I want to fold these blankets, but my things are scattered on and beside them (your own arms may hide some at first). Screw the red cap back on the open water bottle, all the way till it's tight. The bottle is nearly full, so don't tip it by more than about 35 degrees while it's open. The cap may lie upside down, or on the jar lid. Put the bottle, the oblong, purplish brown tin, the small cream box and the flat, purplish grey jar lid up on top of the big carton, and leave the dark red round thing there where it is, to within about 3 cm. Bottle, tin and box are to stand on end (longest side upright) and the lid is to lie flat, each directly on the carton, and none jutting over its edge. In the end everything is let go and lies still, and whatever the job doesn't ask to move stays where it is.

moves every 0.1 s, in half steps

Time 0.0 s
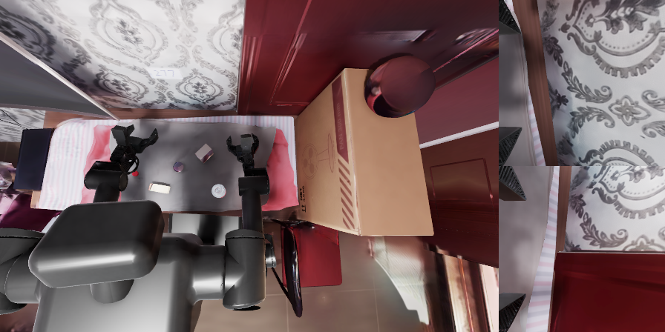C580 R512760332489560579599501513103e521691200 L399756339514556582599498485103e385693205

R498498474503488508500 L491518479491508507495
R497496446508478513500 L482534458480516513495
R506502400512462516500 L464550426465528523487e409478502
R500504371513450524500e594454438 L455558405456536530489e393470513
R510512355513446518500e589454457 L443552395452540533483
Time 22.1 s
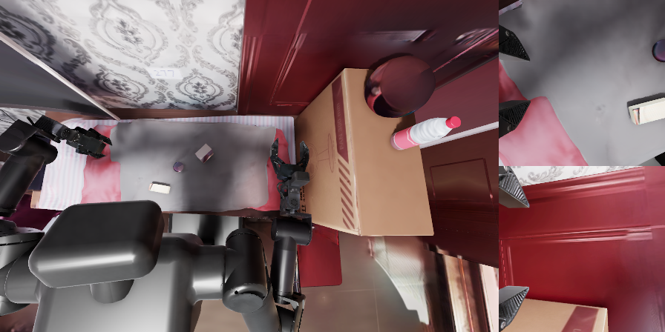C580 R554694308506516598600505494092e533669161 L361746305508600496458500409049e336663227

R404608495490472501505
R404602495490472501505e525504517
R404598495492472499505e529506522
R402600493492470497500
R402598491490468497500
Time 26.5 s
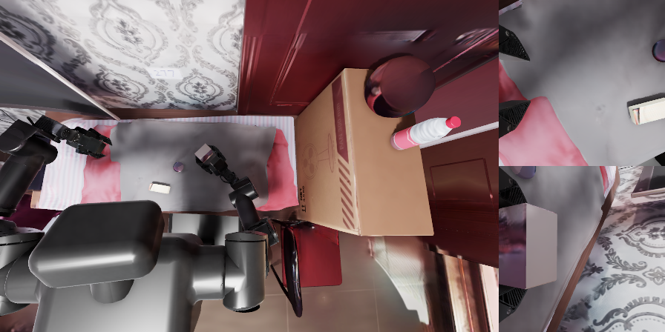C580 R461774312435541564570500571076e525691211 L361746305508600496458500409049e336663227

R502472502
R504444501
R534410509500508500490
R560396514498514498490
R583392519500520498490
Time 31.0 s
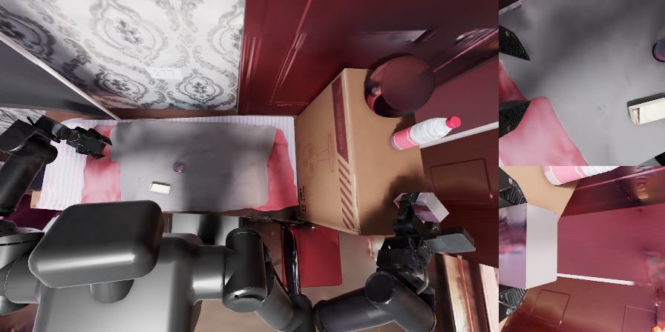C580 R651655246573542554559500420076e551660165 L361746305508600496458500409049e336663227

hold
R500504500
R500510500
R498512500
R498512500
R500512500
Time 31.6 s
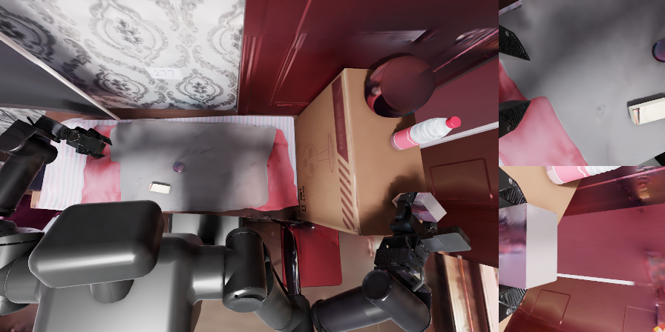C580 R652657246573542554559500420076e549661164 L361746305508600496458500409049e336663227

R500510500
R498510500
R498514500
R498514498
R500500500500500500490
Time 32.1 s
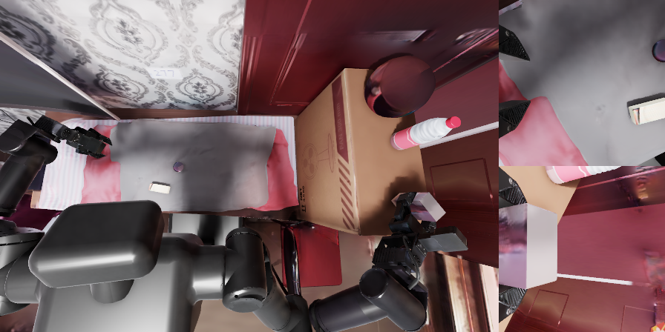C580 R652658246574541554559500420076e548661164 L361746305508600496458500409049e336663227

hold
hold
hold
R500502500500500500528
R500502500500500500528
R500502500500500500525
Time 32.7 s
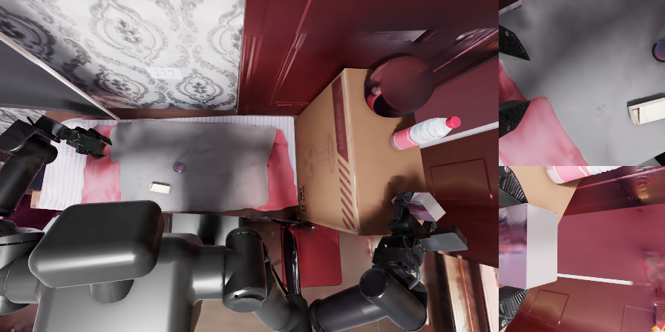C580 R652658246574541554559500419095e548662164 L361746305508600496458500409049e336663227

R500500500500500500513
hold
hold
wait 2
R480490485
R459478469
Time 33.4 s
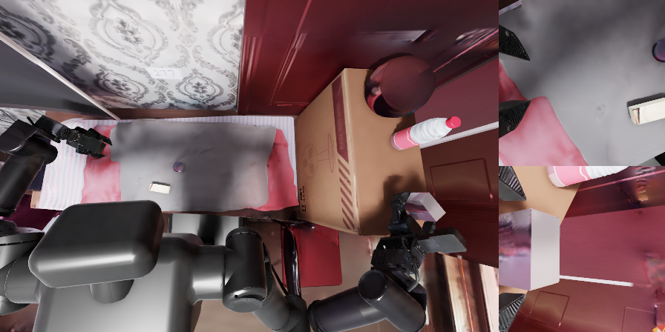C580 R649657245573541555560500420103e547662163 L361746305508600496458500409049e336663227

R426468464498498498500
R401466471495492497500
R398492518491484493500
R403520560489478493500
R397538589487470496500
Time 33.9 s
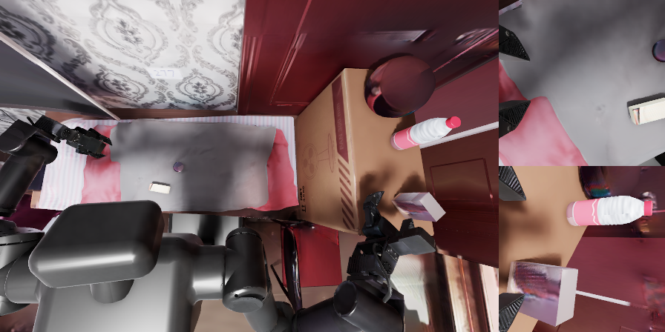C580 R625655249567542561570494429103e537664159 L361746305508600496458500409049e336663227

R399540587489472495500e483498490
R395542585489472495500e484496488
R394548579488472498500
R392550578490472497500
R391550576490472497500
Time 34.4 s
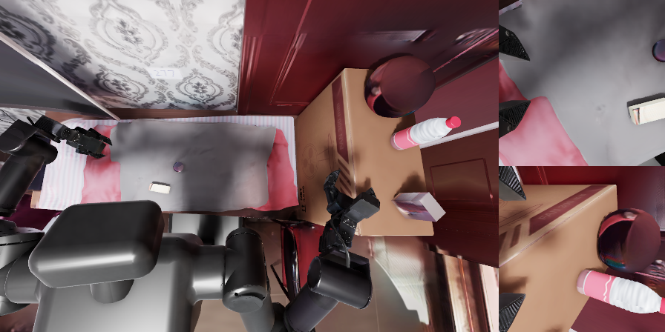C580 R603664268554545571583486446103e534664158 L361746305508600496458500409049e336663227

R387556572490470499495
R389556570492472499495e509482489
R382564565492472501495e514474486
R383570557490472501500
R382574551490474501500
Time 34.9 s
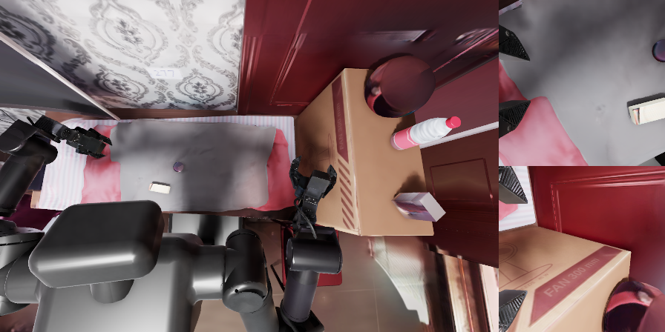C580 R573680286536550579593481469098e537662157 L361746305508600496458500409049e336663227

R382574549492474503500
R377578541495474505500e537476503
R379582533495476505500e542478508
R380594521491478505500
R381592516493478507500
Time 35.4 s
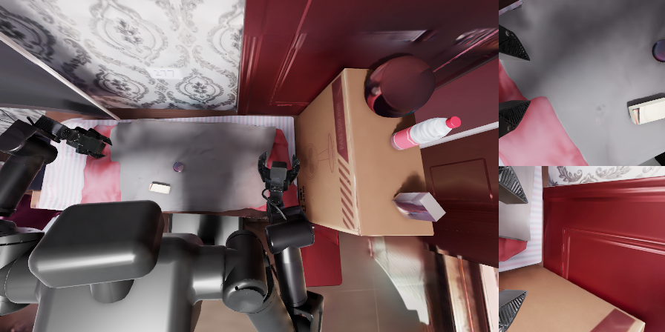C580 R545699295520554582598481489098e544660160 L361746305508600496458500409049e336663227

R381590514495478509500
R384592508495480509500
R385592504497480508500
R385592502497480508500
R384592496497478506495
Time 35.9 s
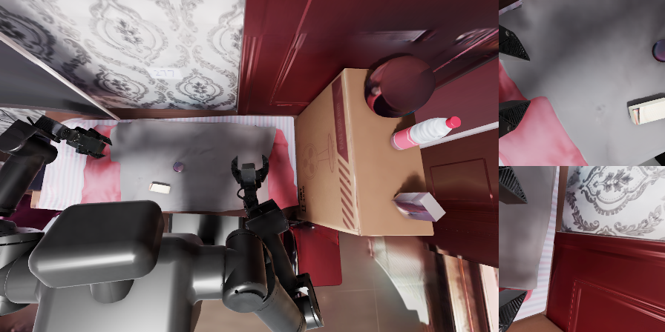C580 R518721297502556583599487506098e547665166 L361746305508600496458500409049e336663227

R385588498499478506495
R386588494497476508495
R386586492499474508500
R387584489499474506500
R387586485499474506500
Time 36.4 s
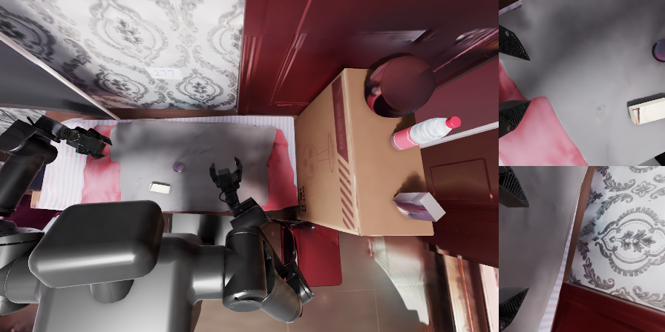C580 R489743295481556581596492528093e544674175 L361746305508600496458500409049e336663227

R387580487501472508500
R387582483501472506500
R388580481501470506500
R386578479499468508500
R392578479501468506500
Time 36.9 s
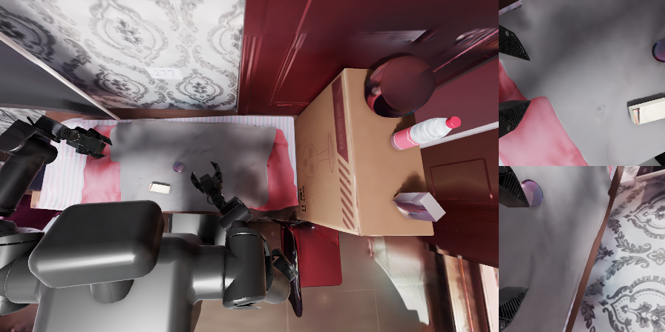C580 R461763290456553572585498553093e536683185 L361746305508600496458500409049e336663227

R390576479503468506500
R402568477501472506495
R417556481501476504495
R438542486503480504495
R452530490503486504500
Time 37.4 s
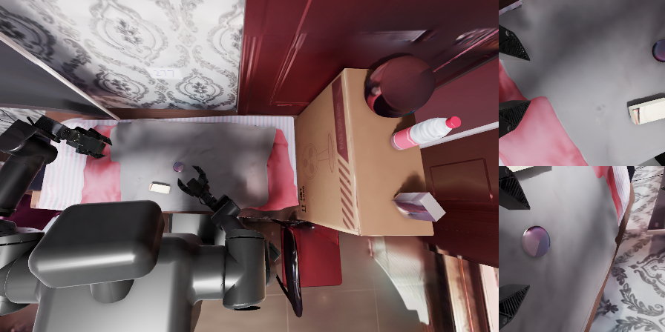C580 R440777285439550562571500570088e525690196 L361746305508600496458500409049e336663227

R479518497500494500500
R492504499e502502514
Re507500509
hold
hold
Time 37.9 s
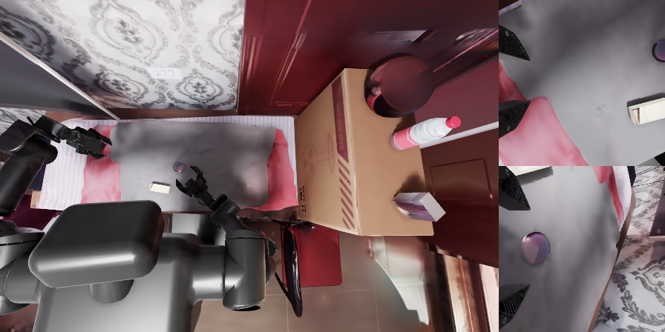C580 R438778284438550561570500571087e523691200 L361746305508600496458500409049e336663227

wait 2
R484514518
R466528535
R448528548502498502490
R446532550502498502491
R461524538500500500488
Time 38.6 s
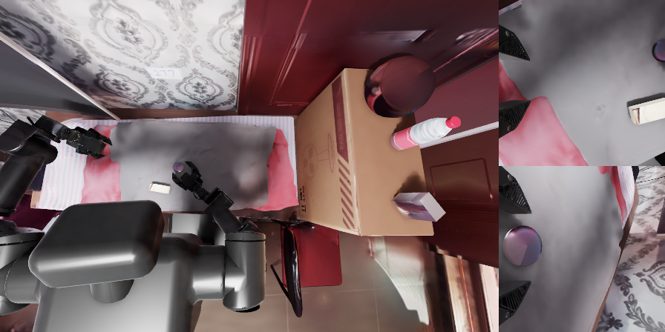C580 R430785293438550561570500571079e513693210 L361746305508600496458500409049e336663227

R475512524500500500493e477500550
R489504510500498500460e499498535
R494502503502496498460
R498502502502498500460
R498502498500500500460
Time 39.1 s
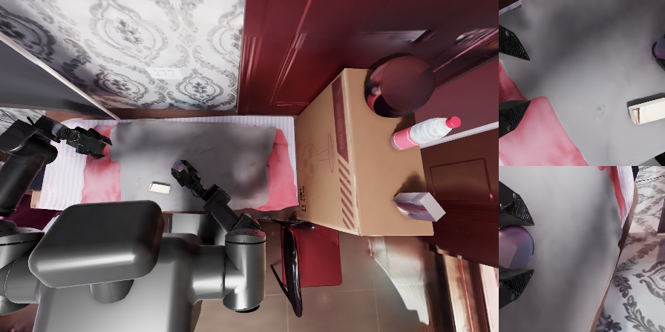C580 R427786295438549561570500572054e510693216 L361746305508600496458500409049e336663227

R500502498500500500460
R500502498500500500460
hold
hold
hold
R502474500
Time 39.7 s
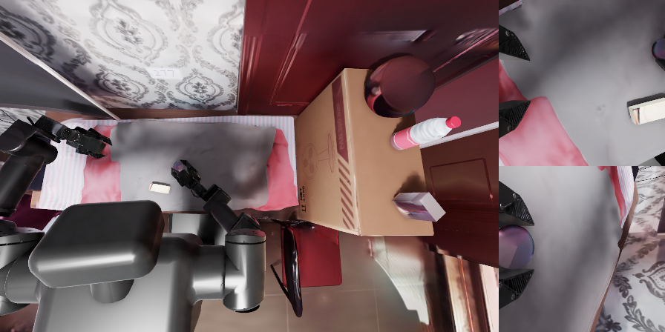C580 R427786295438549561570500571054e510693216 L361746305508600496458500409049e336663227

R504448499
R535416519498510500490
R568402537498520500490
R592402550498524500490e589480470
R598414549498526498490e576478477
